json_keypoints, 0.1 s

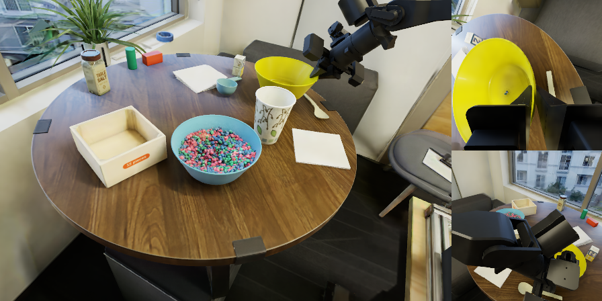R 536 -218 84, 55 -21 -81, -77 -49 -40, 2. Camera 425 509 397, 32 -67 -67, -86 -51 10
{"arm": {"points": [469.9, -193.5, 181.0, 544.6, -212.8, 88.4, 527.4, -223.9, 79.5]}}

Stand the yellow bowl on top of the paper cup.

{"arm": {"points": [465.6, -176.5, 225.0, 539.7, -196.6, 132.2, 524.2, -206.5, 124.2]}}
